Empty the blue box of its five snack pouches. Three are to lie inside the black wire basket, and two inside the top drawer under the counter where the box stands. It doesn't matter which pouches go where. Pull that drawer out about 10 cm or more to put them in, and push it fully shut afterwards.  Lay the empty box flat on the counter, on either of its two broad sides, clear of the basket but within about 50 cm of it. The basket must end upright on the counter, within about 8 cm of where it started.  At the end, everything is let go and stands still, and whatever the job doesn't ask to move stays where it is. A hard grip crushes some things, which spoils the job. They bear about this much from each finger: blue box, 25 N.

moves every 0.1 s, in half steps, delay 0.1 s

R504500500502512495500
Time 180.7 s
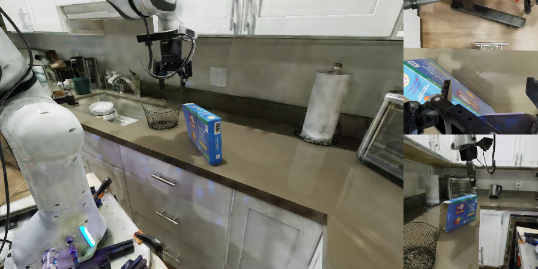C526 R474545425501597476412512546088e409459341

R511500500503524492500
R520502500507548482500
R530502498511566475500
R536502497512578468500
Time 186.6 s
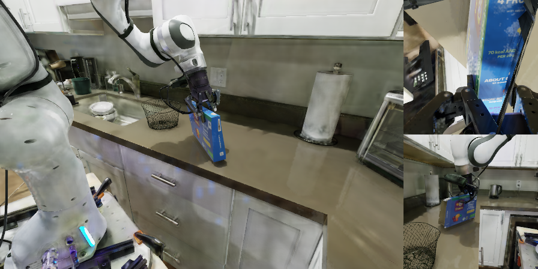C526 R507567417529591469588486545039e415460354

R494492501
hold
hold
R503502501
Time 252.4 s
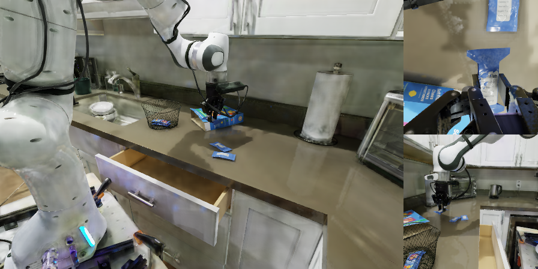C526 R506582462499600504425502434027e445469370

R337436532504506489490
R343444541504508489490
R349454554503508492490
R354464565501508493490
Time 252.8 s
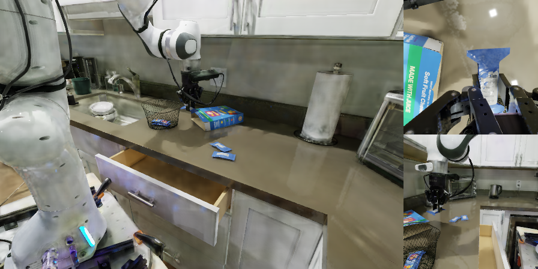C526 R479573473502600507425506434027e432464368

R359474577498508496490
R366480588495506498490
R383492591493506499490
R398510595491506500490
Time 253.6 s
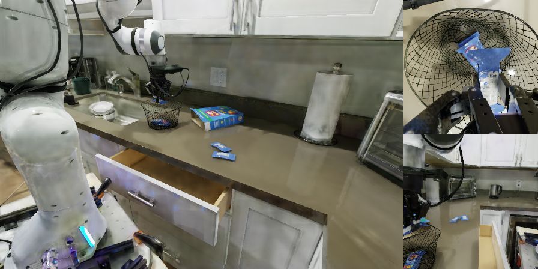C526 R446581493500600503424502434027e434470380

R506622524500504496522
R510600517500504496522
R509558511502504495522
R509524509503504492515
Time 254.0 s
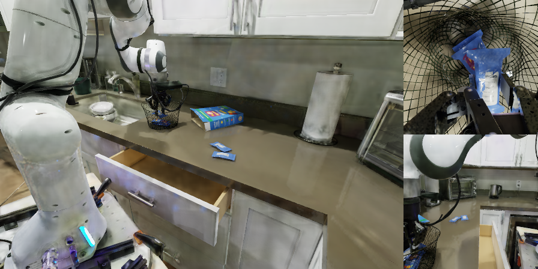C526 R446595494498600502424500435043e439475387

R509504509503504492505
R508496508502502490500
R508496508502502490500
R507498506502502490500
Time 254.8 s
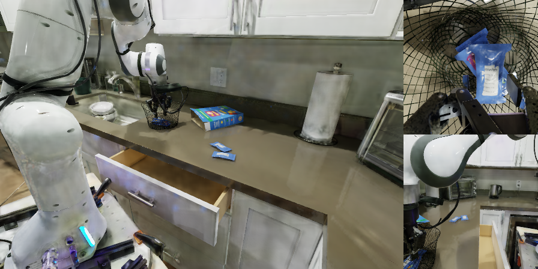C526 R447596496501600503424503436048e439476388

R503496497
R501496497
R499498498
hold
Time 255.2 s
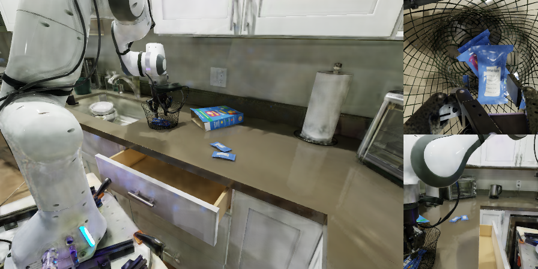C526 R447596496502600503423503436048e439476388

R498500496
R498500496
R498500496
R498470496
R498440496
R504394489
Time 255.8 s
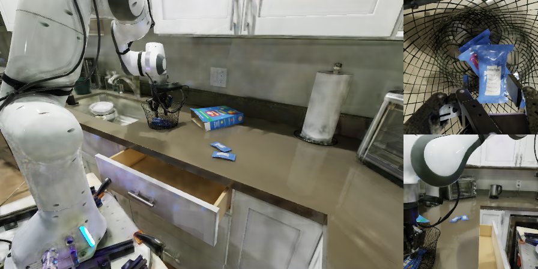C526 R448594496503600504423505436048e438474386

R507356482
R532360459497500503505
R557380440496498506505
R593430409494498507511
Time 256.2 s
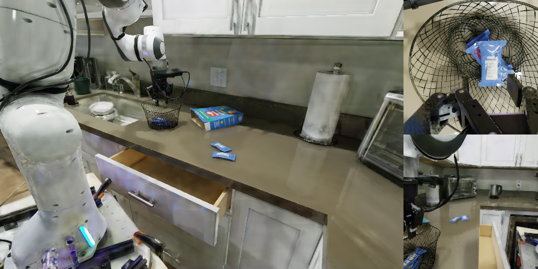C526 R452574494505600504422507437054e434469380

R616474387493496510507
R633510371493496510512
R636526363495496509506
R634540367497496508506
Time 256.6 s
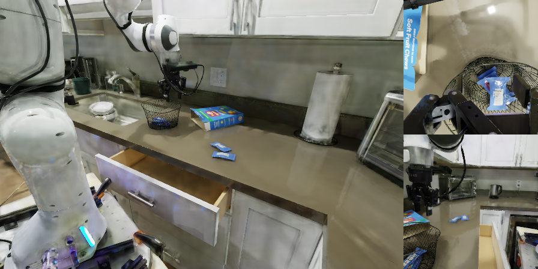C526 R473571478504600501422504438067e432465371

R628546374499496507500
R623558382501496506500
R622568389503496507500
R621574392505496507500
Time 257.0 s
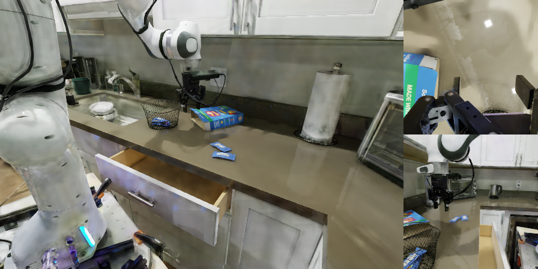C526 R495578459503600498422501438068e435464367

R622580396505496507500
R618586406505496507500
R615594414503494507500
R588588442503494507500
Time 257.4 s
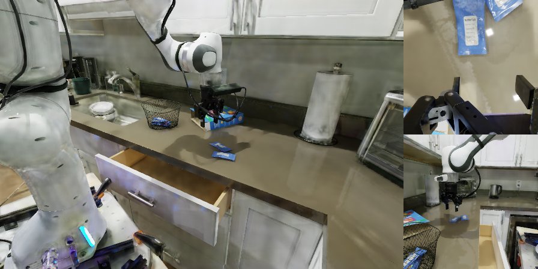C526 R513588441502600498421501438068e441466366

R563582464502494505500
R535558491503494503500
R518536507503494503500
R510518513503494501500
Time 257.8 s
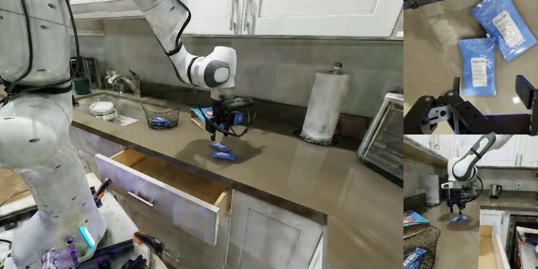C526 R520597436501600499421500439068e447468366

R509510511503494501500
R509510511503494501500
R507510512503494501500
R507510510501494502500
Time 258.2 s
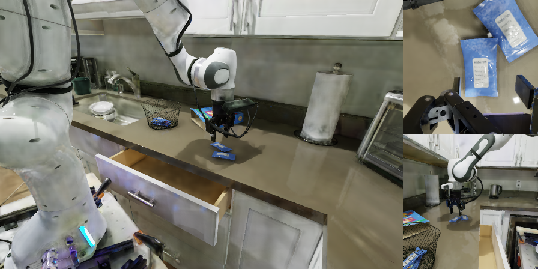C526 R520597436501600499422501437068e448469367

R506510508
R506508504
R504504500
hold
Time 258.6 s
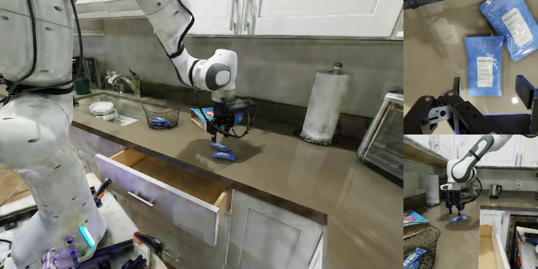C526 R521598437500600500423500436068e449469367

hold
R497498499
R496498500
R497498497
R497498497
R498498496
R498498496
R498498496
R498518496
R498540496500498500500
R501554497
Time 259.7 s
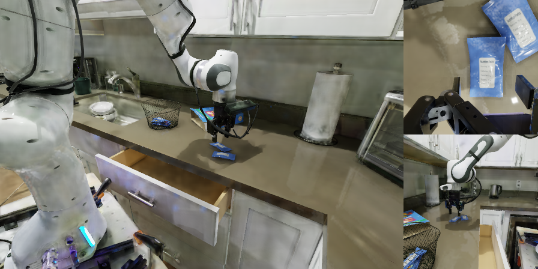C526 R521600437500600499424500435068e451470368

R502564499500496500500
R503552501
R503536503
R504520505504500498460
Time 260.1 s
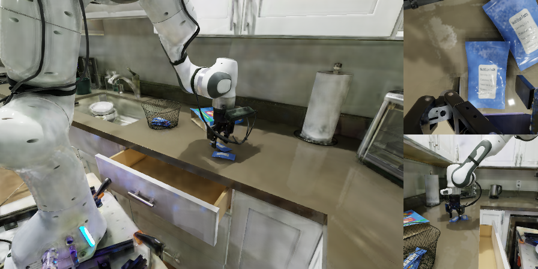C526 R521607437499600498425498434067e454472369

R506508504503500497460
R506504504503502497460
R506504504503502497460
R502506499502500499460
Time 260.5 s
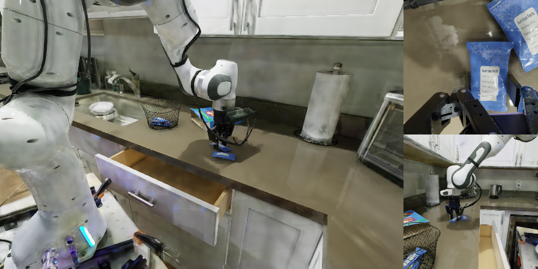C526 R522607438500600500425500434036e454473369

R496508495500500500464
R493490494498500501473
R493470494498500501473
R493438494499500503474
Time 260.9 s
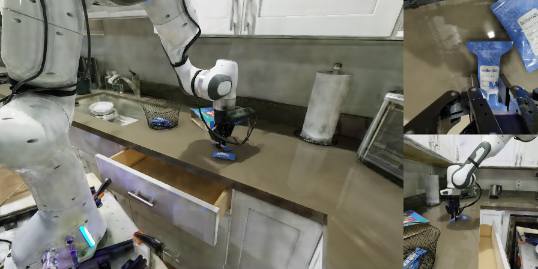C526 R522606438501600500425501434027e453472368

R493404494
R492396497
R491400500
R487426501
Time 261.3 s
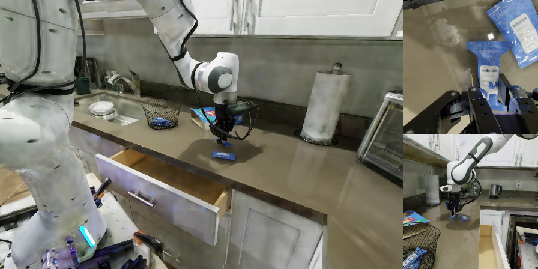C526 R523597437502600499424501435027e450470367

R486454502
R486472502
R485480505
R485482505
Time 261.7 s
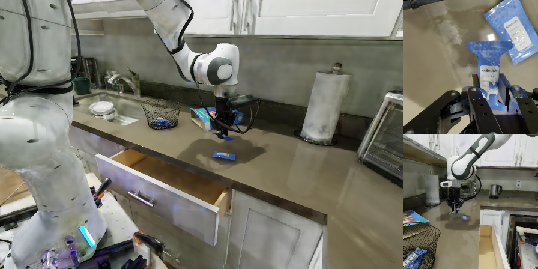C526 R523594437502600499424501434027e448468366

R486482504
R489480505
R495482502
R500486500
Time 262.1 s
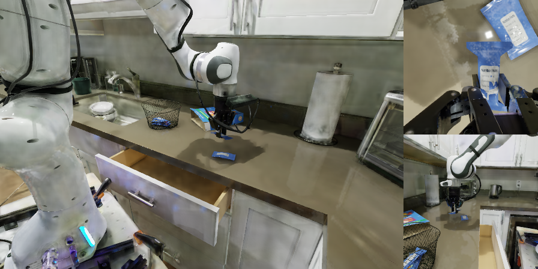C526 R521592437500600500425500434027e447468366

R502494499
hold
R502504499
R500504500
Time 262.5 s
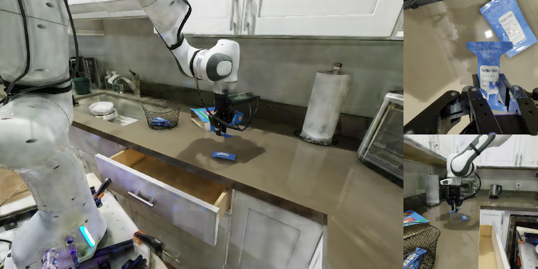C526 R522591437500600500425500434027e446467365

R500504500
R501504502
R501504502
R501504502
R501504502
R500504500
R477506503500514496490
R454508505500526491490
R409510507503550481490
R373506510503566472490
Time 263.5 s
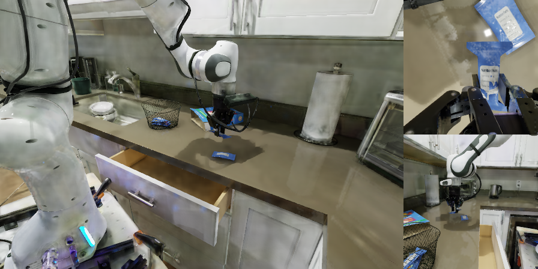C526 R517593438500600500419500442027e444467365

R347500504502578464490
R342494498500580461490
R381488489503562466490
R390488487505562467490
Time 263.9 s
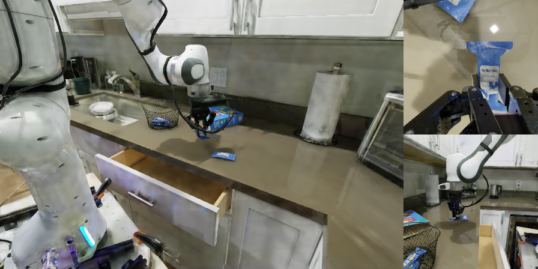C526 R493595442513599495403511477027e432463364

R428488486506546473490
R415492491505554472490
R437492495507540475490
R410494500505552472490
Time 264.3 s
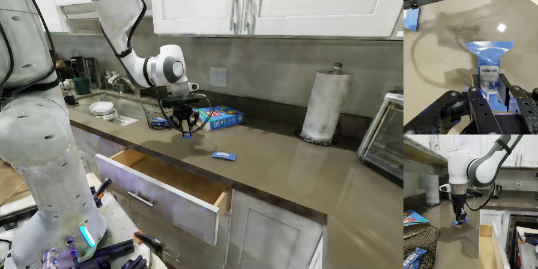C526 R483595441520598492402520498027e425461362

R391494500506562469490
R411492496503552472490
R389492486502554471490
R376492476504560470490
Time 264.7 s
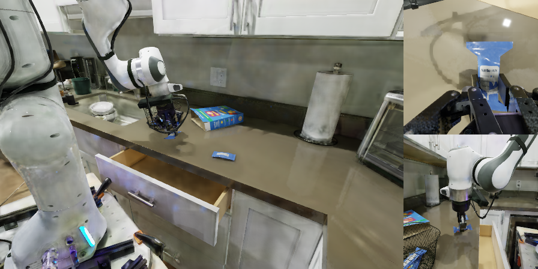C526 R467597443526596486407528524027e420461362

R356494452503552472490
R343496432504540474490
R355504415505524481490
R373510405504514485490
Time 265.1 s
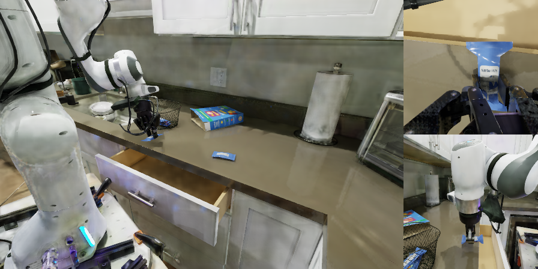C526 R442599437529593479417536542027e413461360

R417538421505508487490
R450564441506506489490
R479600468508504492490
R494628487507502497490
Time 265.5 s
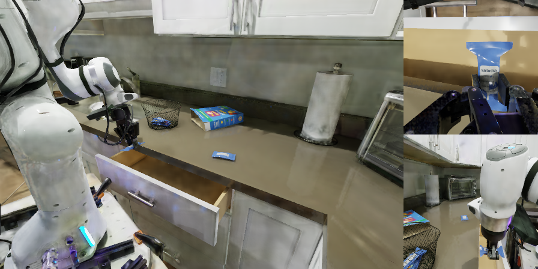C526 R432607426536591479421542544027e412461361

R496650500505504502490
R486666504504506509490
R481668511503506512490
R479664516503506512490
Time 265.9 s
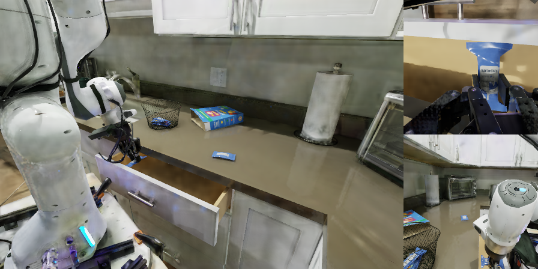C526 R433624424538590480421543544027e425467375

R477642517504504509522
R477618517502504505522
R479578516504502505522
R482544514505500502515
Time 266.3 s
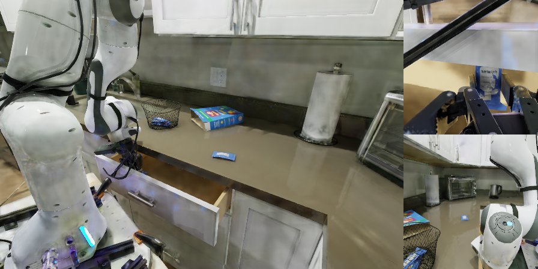C526 R432642424534591477421540545043e439477390

R489522514506500499505
R492510512508498499500
R493506510507498497500
R494506507505498498500
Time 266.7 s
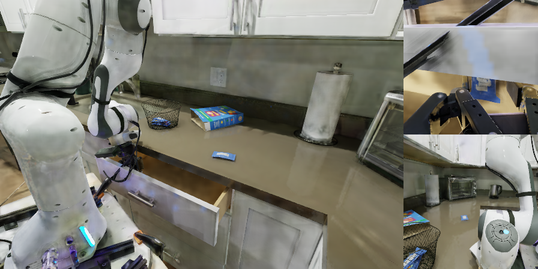C526 R431644425534592478421540546049e441481394

R493504505
R495504504
R497502503
hold
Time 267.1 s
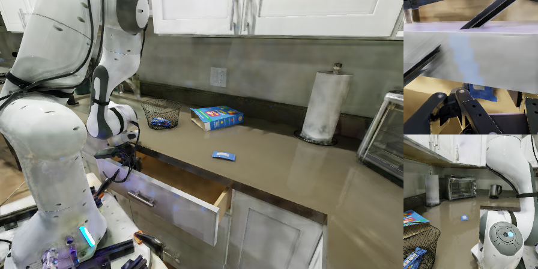C526 R430644426534592480421540546049e440481395

hold
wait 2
R499472498
R498444496
R498404495
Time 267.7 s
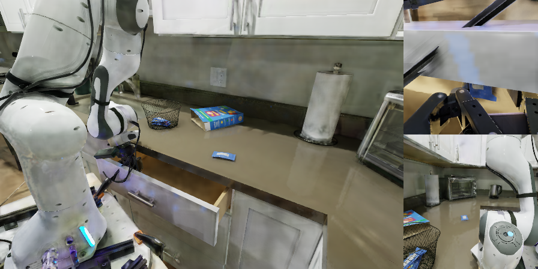C526 R430644427534592480421539547049e438479392

R501368487
R508344479
R518332470499496494500
R524316465499496492500
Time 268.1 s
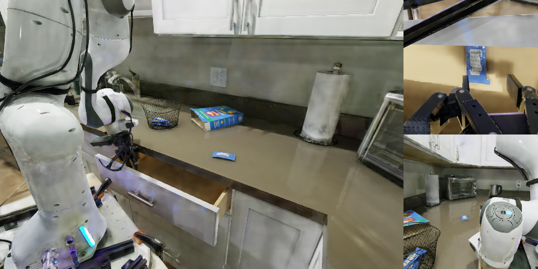C526 R426625430529594480420535548049e426468377

R530302463500494489500
R548308470498486490500e300460275
R561316480500476489500
R586360501497456497500
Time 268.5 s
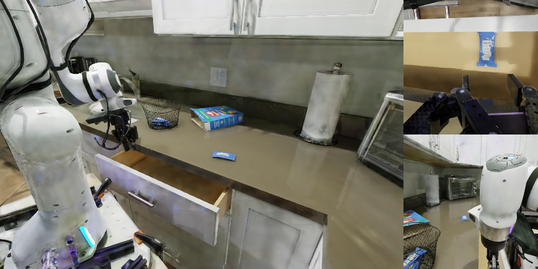C526 R429602431531593481418536545049e409461358

R604402518493442505500
R622454525487428515500
R633488529483420521500
R643506522484414522500
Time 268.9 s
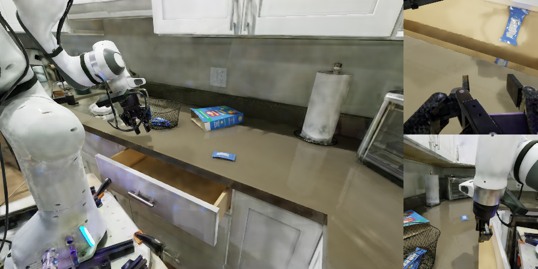C526 R446589436533594491407534516049e403460346

R650516513484410522500
R652518492484408522506
R653518474486406522506
R653514461486406522509
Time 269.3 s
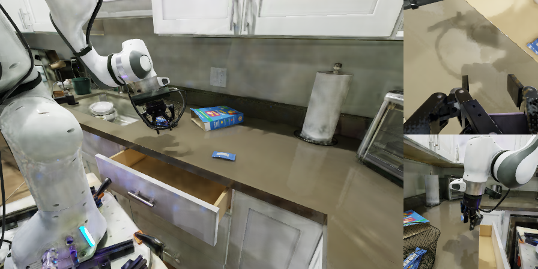C526 R469590436526597498407524473055e412459349

R647512457488408523500
R604510469491432519500
R605510471491432519500
R572510484494450516500
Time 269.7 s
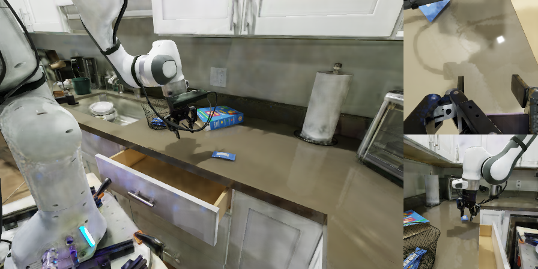C526 R488590429518598501422515439059e419459351

R586512477493442518500
R563512483494456516500
R586512473491444519507
R607510464488432523507
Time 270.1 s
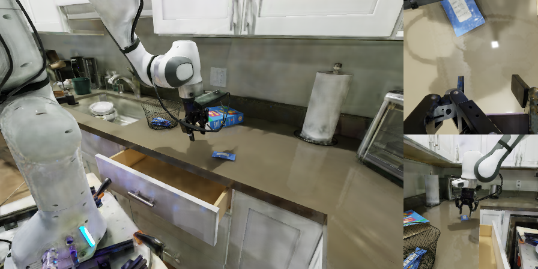C526 R502591426512599503443510418063e427460355

R624520459489428525508
R634532456491432524500
R606548468494454520500
R575558482495472518500
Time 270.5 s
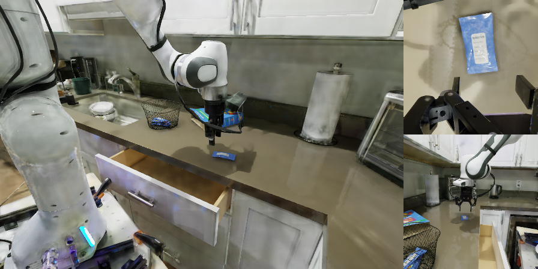C526 R520592419506600501467503406068e435463360

R536546497498484514500
R510530507499490512500
R496512511500494511500
R491502509502496510500
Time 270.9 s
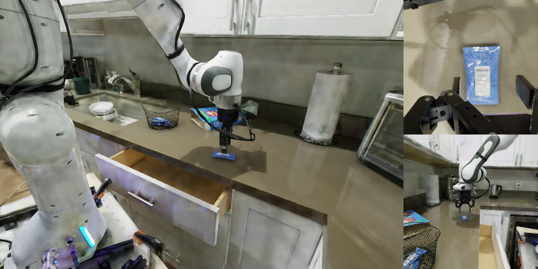C526 R526598417504600499472500404068e442466364

R488500507502496510500
R486502504502496510500
R488502503501498508500
R494502501
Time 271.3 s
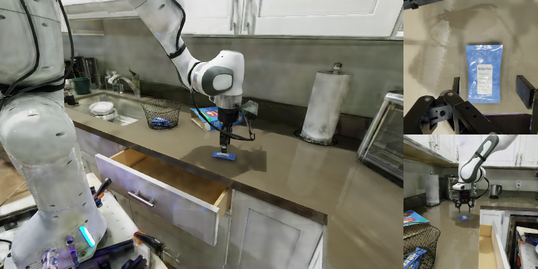C526 R525598418502600500473501404068e442466365

hold
hold
hold
hold
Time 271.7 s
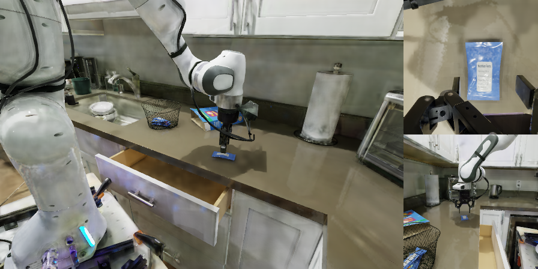C526 R524598418500600500473500404068e443466365

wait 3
R501520502
R501542502
R503556503
R509562505
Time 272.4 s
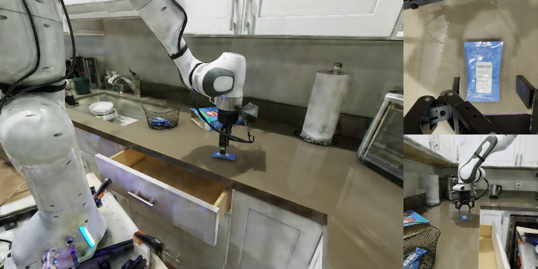C526 R523601418498600499473499404068e444467366

R511546506
R511528506
R511512506502498495460
R511504506502498495460
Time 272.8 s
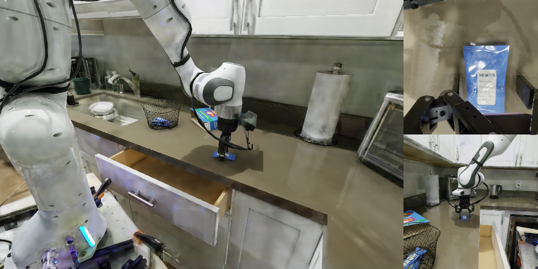C526 R524607418498600499473498404066e447469369

R510500507504498494460
R507504501502500495460
R504506498503500497460
R502510495501500497463
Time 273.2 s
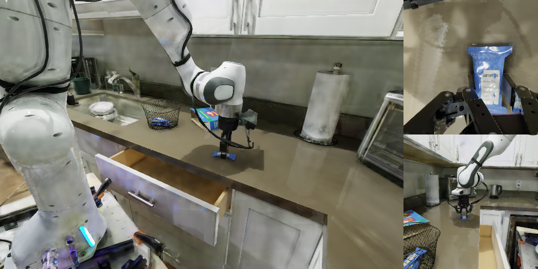C526 R525606420499600500474499404027e447469369

R501490493501500497473
R501470493501500497474
R499438494501500497474
R499406494
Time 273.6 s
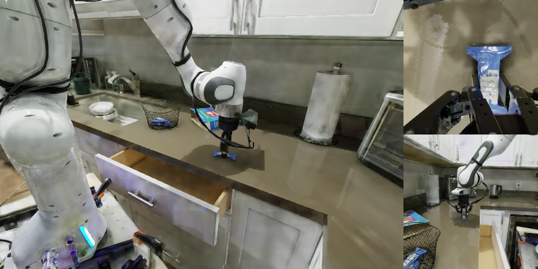C526 R525605419499600500473500404027e446468368

R496400495
R492406492
R491434491
R491460489
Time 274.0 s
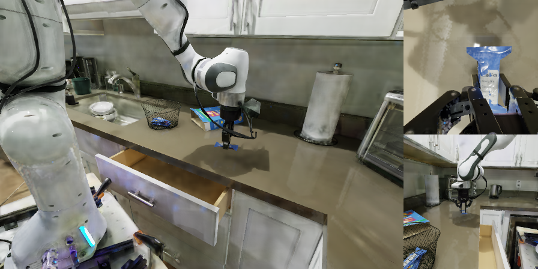C526 R526594420499600502473501404027e443466365

R493480488
R493488488
R493490488
R493490490
R495490489
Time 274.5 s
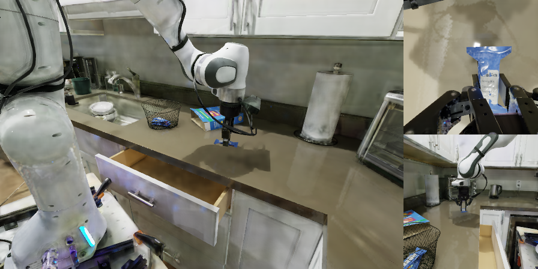C526 R525593420499600501473501404027e441465363

R494490492
R495492493
R494494496
R495498498
